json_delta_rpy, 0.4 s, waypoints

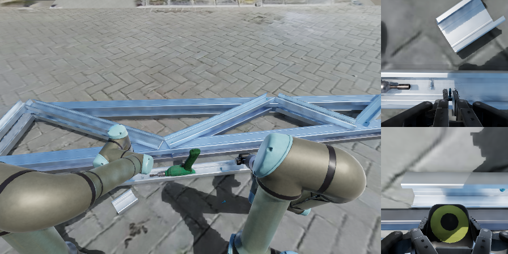R 534 -288 88, 70 6 -71, -9 100 0, 69. L 479 309 69, 1 0 -100, -9 100 0, 9. Camera -112 15 985, 71 -1 -71, -3 -100 -1

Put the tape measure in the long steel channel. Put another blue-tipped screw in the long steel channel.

{"right": {"position": {"x": -1.8, "y": 0.0, "z": -26.1}, "rotation": {"roll": 0.1, "pitch": 0.0, "yaw": 0.1}, "grip": 0.32}, "left": {"position": {"x": 0.1, "y": 0.7, "z": -18.3}, "rotation": {"roll": 0.1, "pitch": 0.1, "yaw": -0.3}, "grip": 0.00}}
